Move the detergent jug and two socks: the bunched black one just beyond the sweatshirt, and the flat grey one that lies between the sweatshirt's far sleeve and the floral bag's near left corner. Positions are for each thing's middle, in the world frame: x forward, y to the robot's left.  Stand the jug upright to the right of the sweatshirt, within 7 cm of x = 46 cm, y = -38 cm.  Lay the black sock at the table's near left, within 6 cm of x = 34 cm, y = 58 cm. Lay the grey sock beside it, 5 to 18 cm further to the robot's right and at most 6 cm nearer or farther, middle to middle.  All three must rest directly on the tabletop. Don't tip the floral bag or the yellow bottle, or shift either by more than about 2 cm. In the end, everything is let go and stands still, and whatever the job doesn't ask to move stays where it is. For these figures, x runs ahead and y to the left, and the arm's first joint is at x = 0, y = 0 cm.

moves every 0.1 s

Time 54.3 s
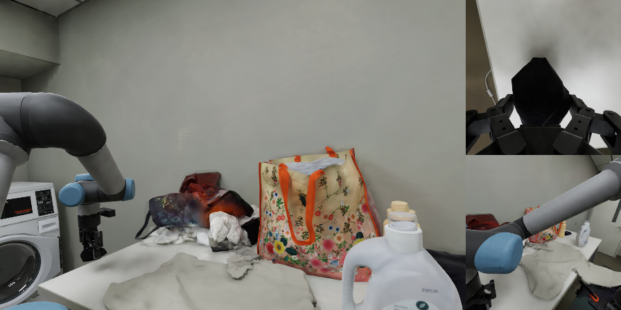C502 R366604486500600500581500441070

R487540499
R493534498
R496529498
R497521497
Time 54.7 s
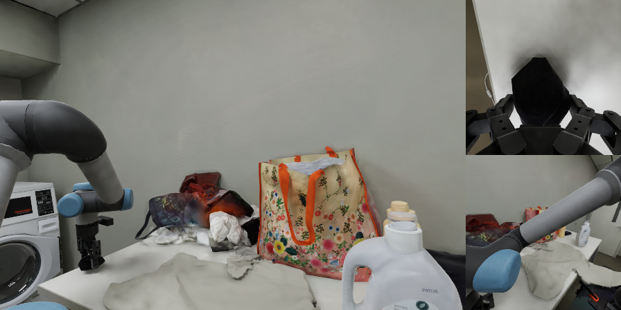C502 R364611487500600500581500441070

R497515497
R497510497
R498507497
R498505497
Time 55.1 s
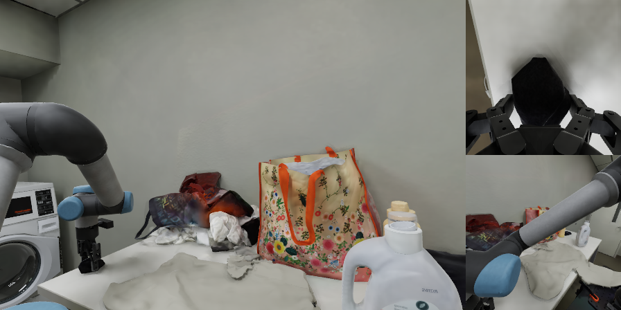C502 R364614487500600500581500441070

R498504497
R498503497
R498502497
R499501498
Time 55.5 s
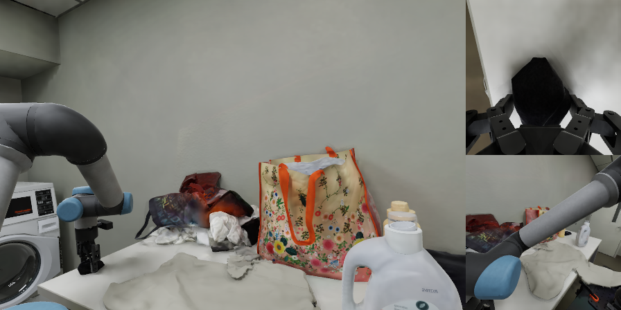C502 R363614486500600500581500441070

hold
hold
hold
hold
R500499501500500500515
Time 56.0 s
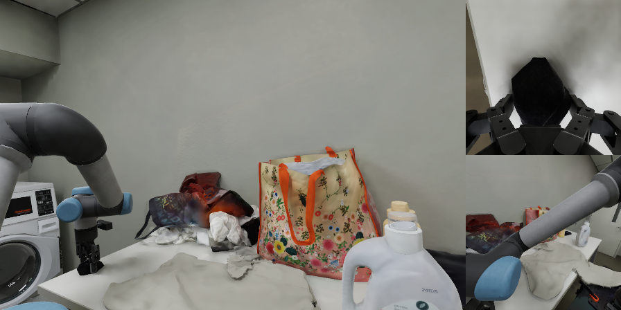C502 R363615485500600500581500441070

R500498501500500500515
R500498501500500500515
R500498501500500500515
R500498501500500500513
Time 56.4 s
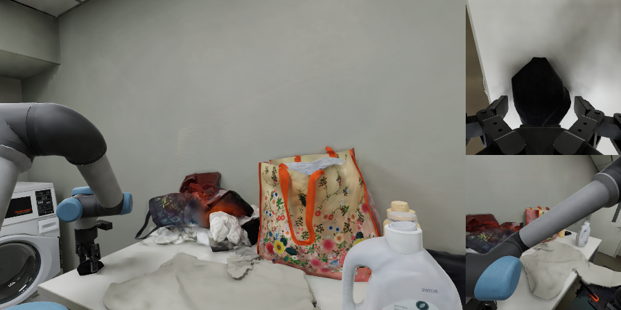C502 R363615485500600500581500441085

R500498501
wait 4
R500489501501500499500
R501479501502499499500
R502460501505498497500
R503444500507497496500
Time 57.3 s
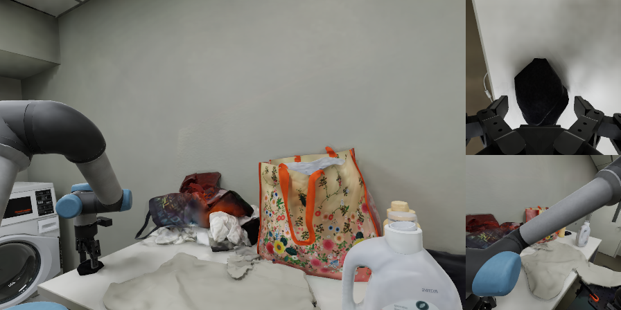C502 R363610486501600501581500442085

R518438498509496495500
R532437496511495494500
R558448493511495494491
R581459490511495493491
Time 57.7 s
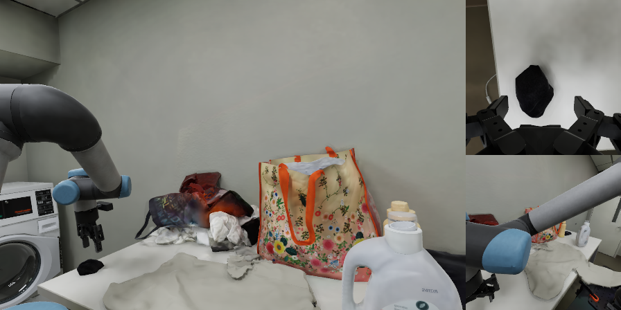C502 R368597486504600509583501444085

R599473488511495493485
R610483487511495493485
R616491486511495493487
R618495485511495493489
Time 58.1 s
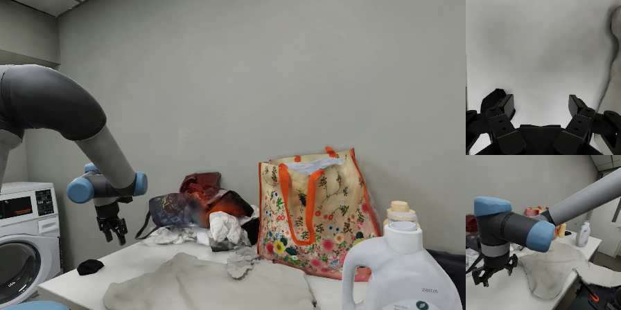C502 R395590484509598520586502449071

R619497485511495493488
R620498485511495493489
R620499485512495493487
R620499485512495493488
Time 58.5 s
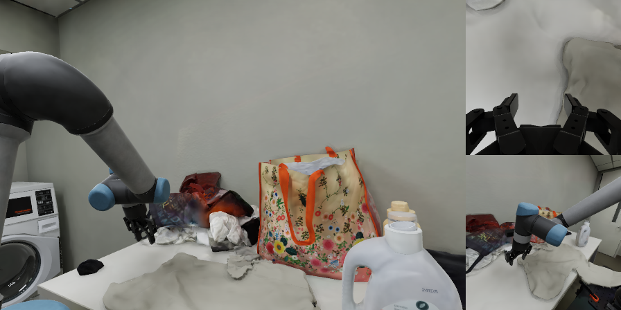C502 R424589482513595530588502453060

R620500486512495493487
R619501487511495493488
R619503490511495493487
R619505493511495493489
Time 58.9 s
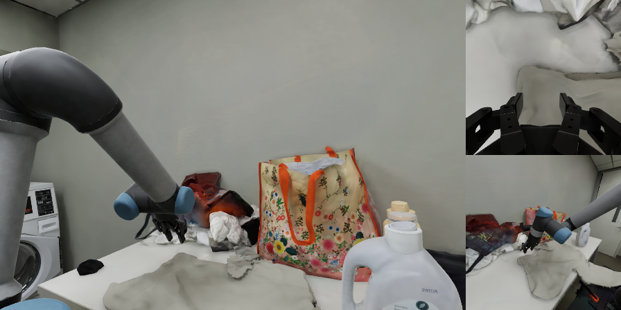C502 R452588481517590540590502457048

R619507496512495493487
R620510499512495493488
R614512501511495493488
R609513503510495494489
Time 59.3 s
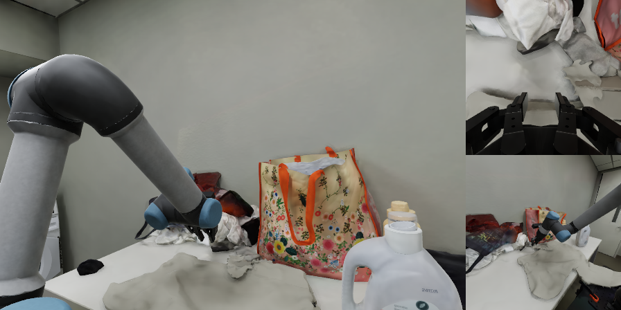C502 R481590482520585549592501461036

R592512504508496495492
R577511505507496496493
R553509503505497497500
R533507502503498498500
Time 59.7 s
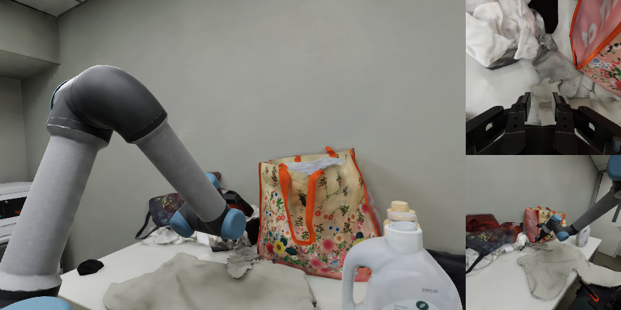C502 R500592483521581555593500464029

R518505501
R509504500
R504503500
R502503500
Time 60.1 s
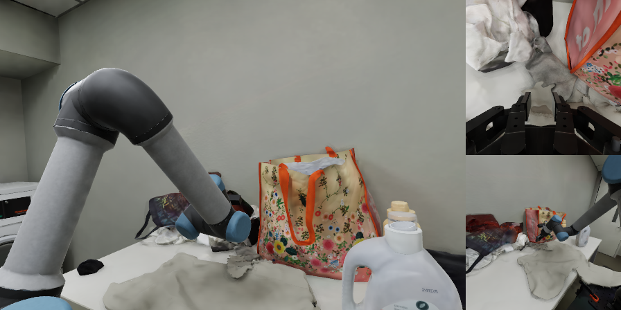C502 R503593484521580556593500464028

R501502500
hold
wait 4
R503503507
R507507514
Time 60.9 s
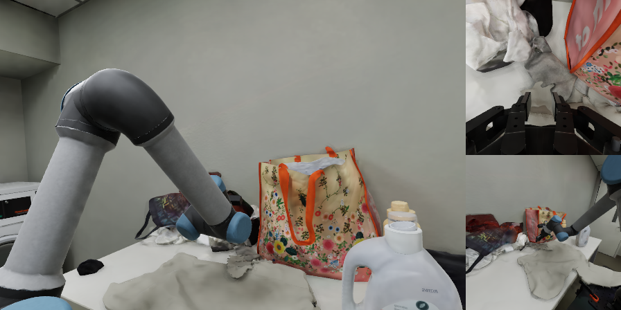C502 R503593484521580556593500464028

R513513527
R517519538
R519524544500499500500
R520528547
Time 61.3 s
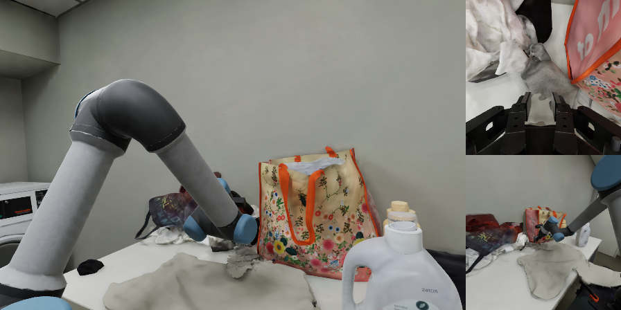C502 R507597492521580556594500465028

R517531541
R513532534
R508529524
R505525516
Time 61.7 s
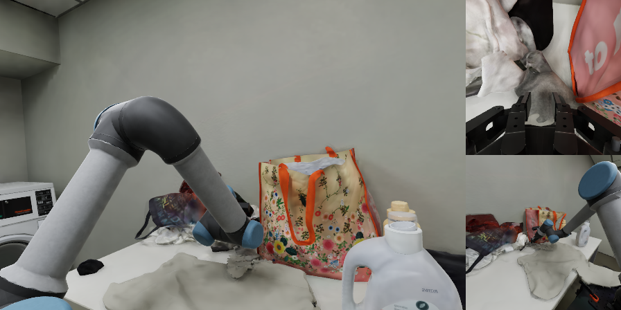C502 R511604500521580556594500465028

R502521510
R500518506
R499513504
R498509502
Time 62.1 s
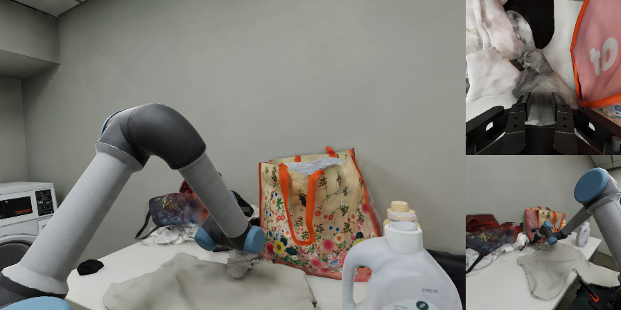C502 R512608502521580557594500465028

R498506501
R497505500
R497505500
R497505500
R497504500
R497504500
R497504500
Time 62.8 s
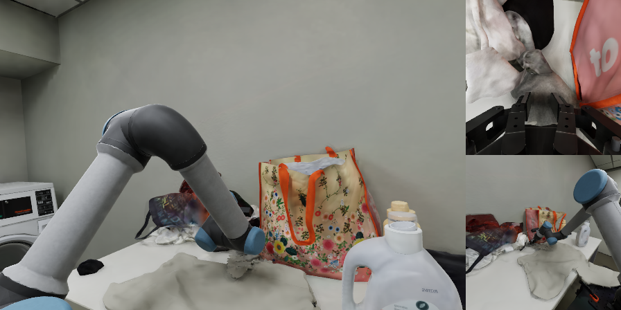C502 R512608503521579557594500465028

R496505500499499501472
R496505499499499501472
R496505499499499501472
R497505499
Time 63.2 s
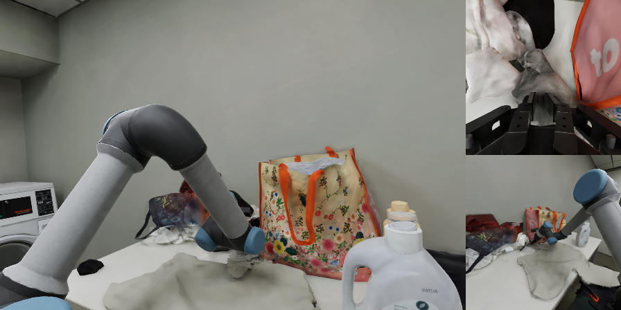C502 R512608503521579557594500466014

R497505499499500501484
R497505499499500501488
R498505499499500500490
R498505499499500500491
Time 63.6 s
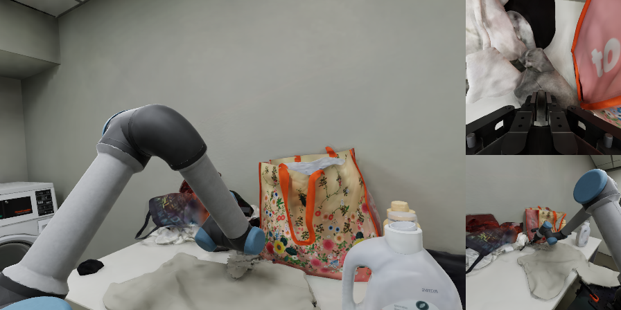C502 R512608503521579557594500466010

R498505499499500500491
R498505499
R498505498
R497497496
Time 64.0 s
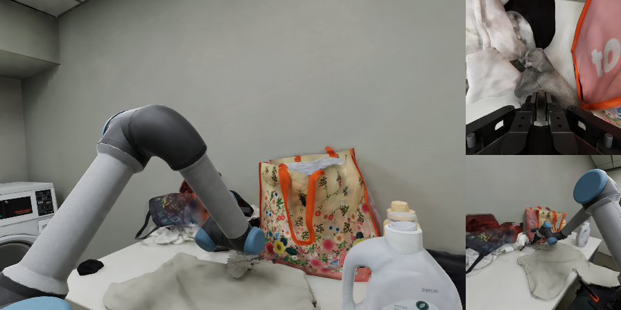C502 R512608503521579557594500466010

R496490493
R495482490
R495475488
R494468485
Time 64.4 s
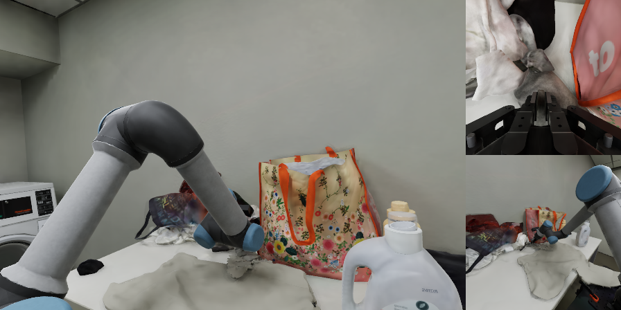C502 R511605501521580557594500466010

R493464483
R489457476
R486451470
R484445465
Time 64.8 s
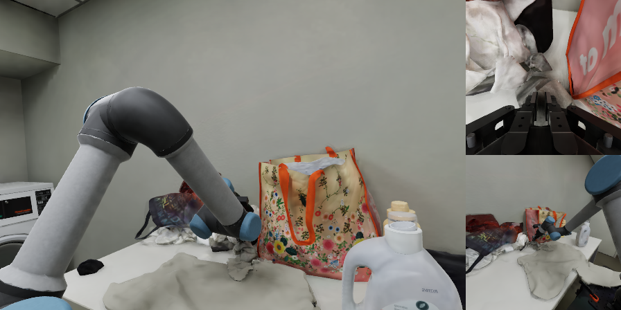C502 R509597497521580556594500466010

R482442462
R482444463
R483449465
R487463474
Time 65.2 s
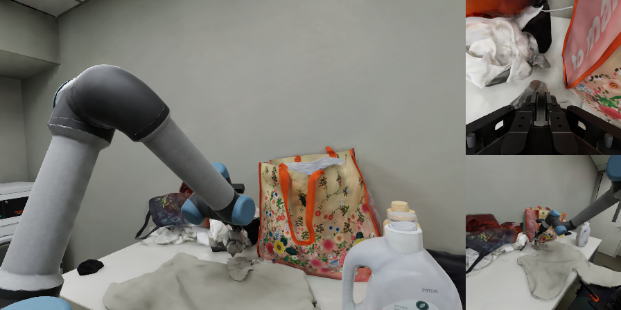C502 R505582488521580556594500466010

R491476482
R494486489
R497493494
R498497497
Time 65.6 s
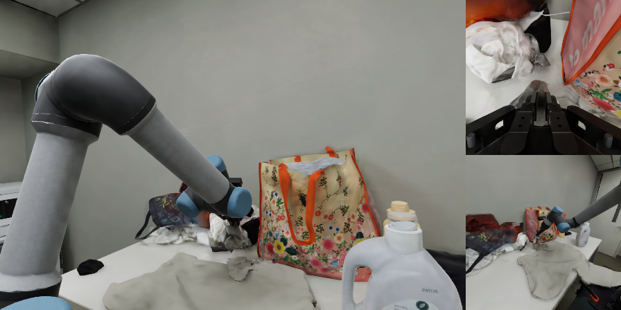C502 R504577485521580556594500466010

hold
hold
R501503502
R501503502
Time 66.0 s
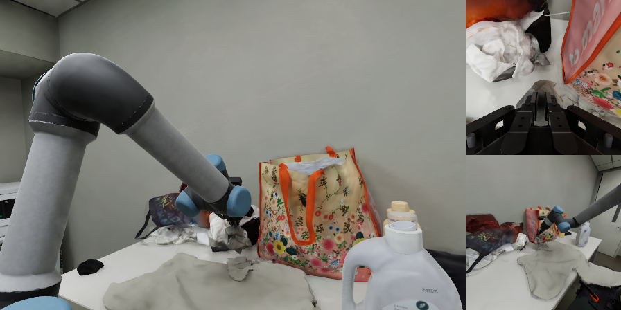C502 R504577484521580556594500466010

R501502502
R501502502
hold
hold
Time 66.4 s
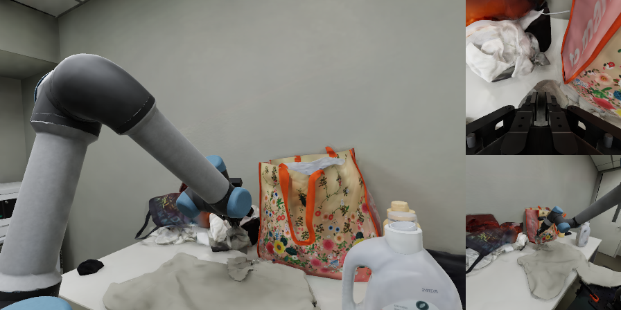C502 R504577484521580556594500466010

hold
hold
hold
hold
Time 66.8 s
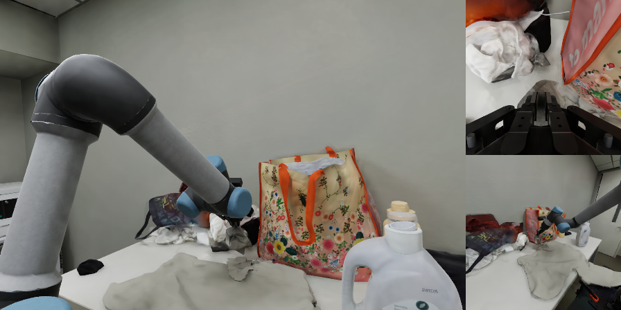C502 R504577485521580556594500466010

hold
hold
hold
hold
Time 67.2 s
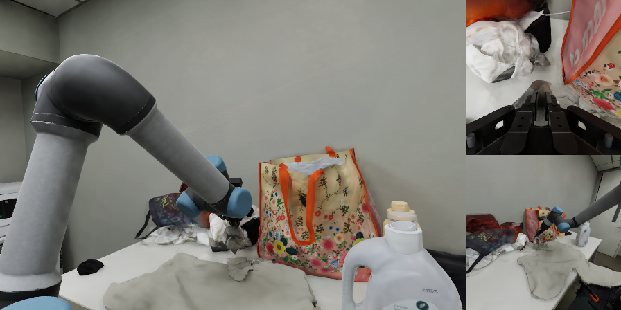C502 R504577485521580556594500466010

hold
hold
hold
hold
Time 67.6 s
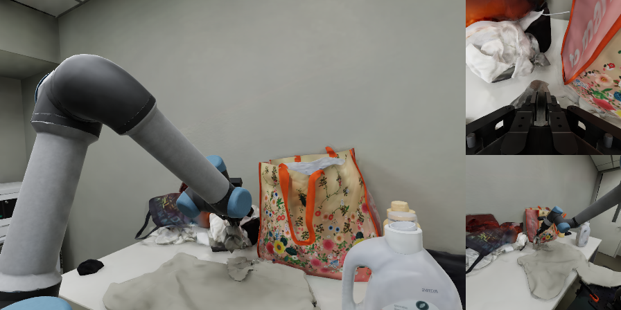C502 R504577485521580556594500466010

hold
hold
hold
hold
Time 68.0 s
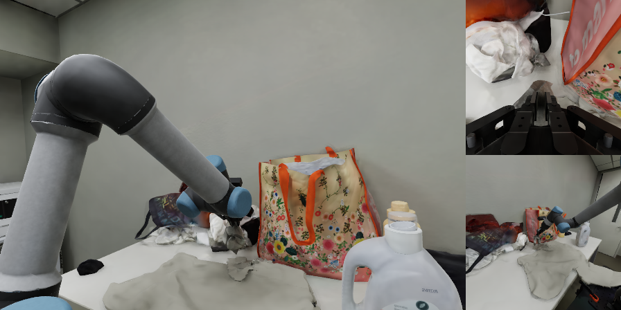C502 R504577485521580556594500466010

hold
hold
hold
hold
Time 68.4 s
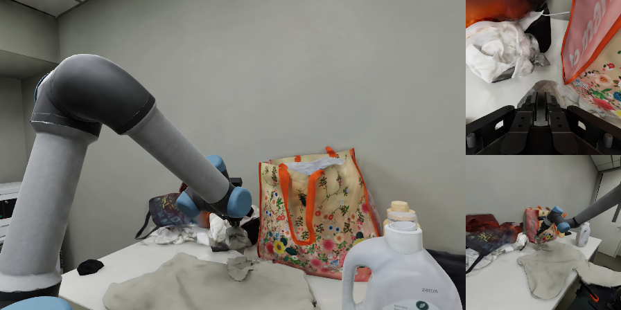C502 R504577485521580556594500466010

hold
hold
hold
hold
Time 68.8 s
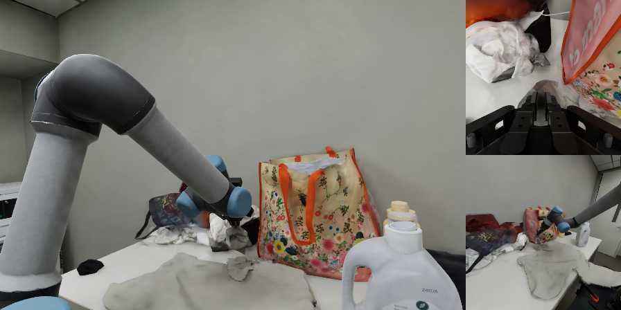C502 R504577485521580556594500466010

hold
hold
hold
hold
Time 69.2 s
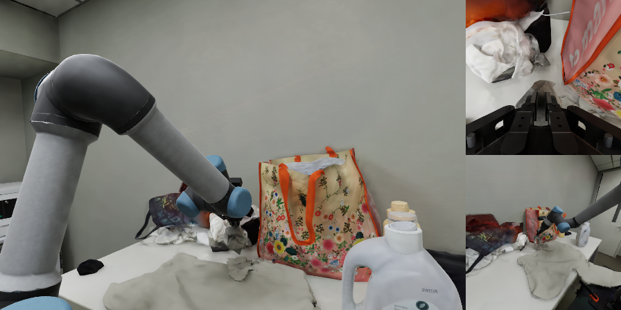C502 R504577485521580556594500466010

hold
hold
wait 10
R487501502499503501491
R475502505497506501491
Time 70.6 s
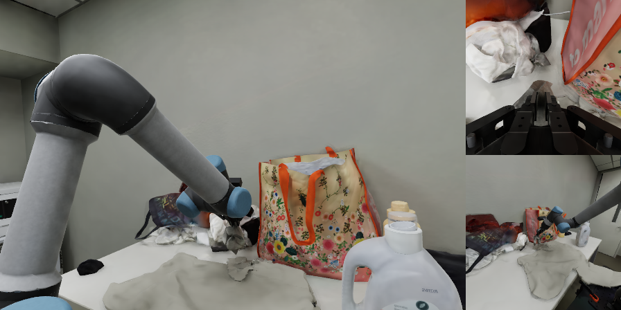C502 R503577485521580556594500465010

R453504509494511501491
R435505513492515501491
R417506517490519501491
R405506520489522501491
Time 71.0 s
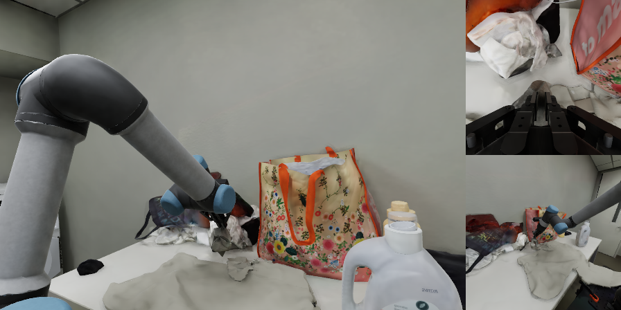C502 R492579486525583550590499457010

R398505522488524501491
R393505523487525500491
R391505523487525500491
R390506523487525500491
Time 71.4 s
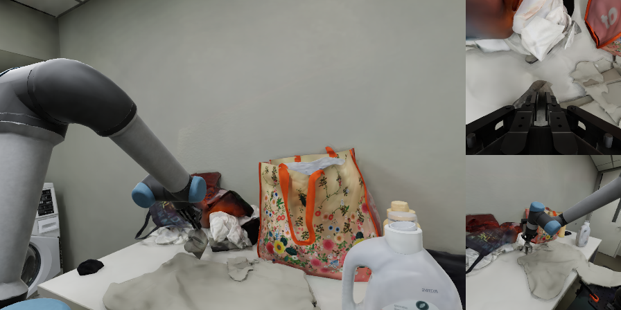C502 R464581491533589532578493438010

R389506522488524500491
R388507522488523500491
R388509519488522500491
R387510517488522500491
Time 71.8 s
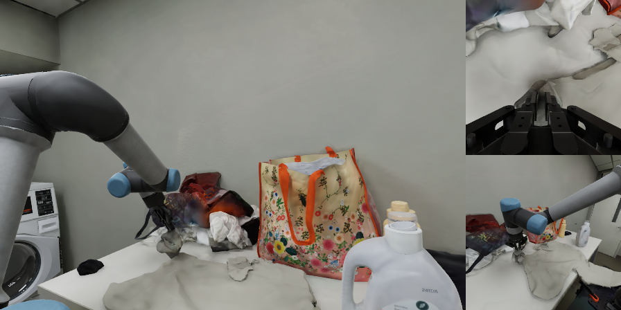C502 R437583496538591516565486425010

R389514510488524500491
R391517503487525501491
R403520493489522501491
R414523484490519500491
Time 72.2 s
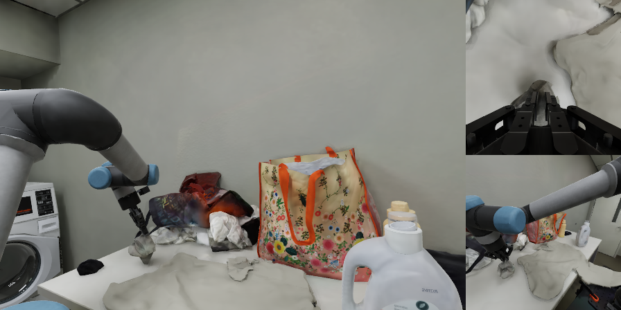C502 R412587496538592499549479416010

R431526473493513500491
R444529464496508500491
R455531457498504500491
R461532452
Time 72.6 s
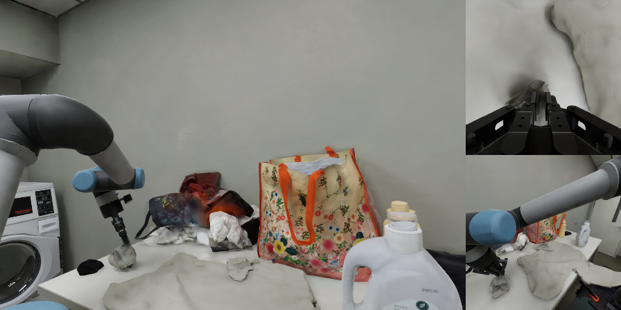C502 R398593488538592492542474413010

R468528454
R472523457
R476518461
R478515464
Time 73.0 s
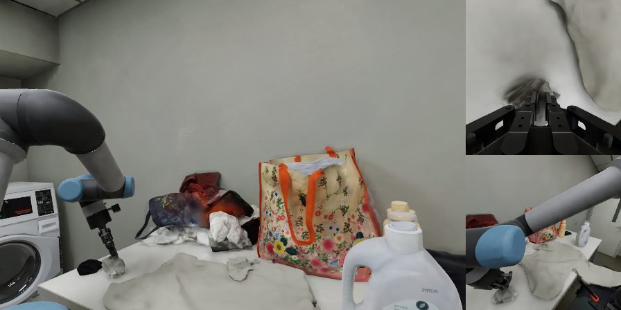C502 R391599478538592491542474413010

R480512468
R482510470
R487506478
R491503486
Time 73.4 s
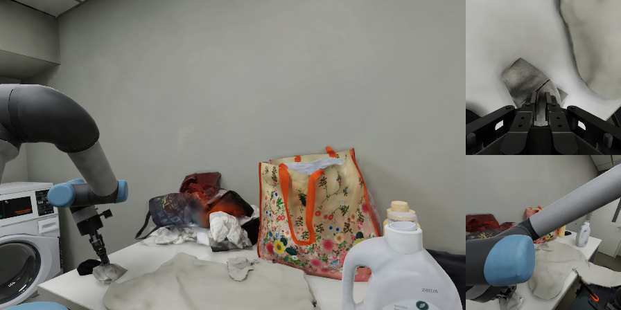C502 R387602470538592491542474413010

R494501492
R496500496
R497500498
R498499499
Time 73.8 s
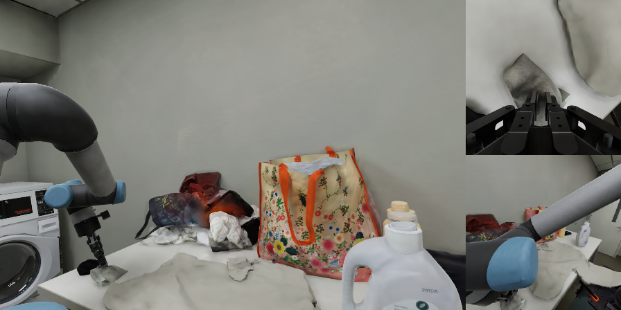C502 R387602469538592491542474413010

hold
hold
hold
hold
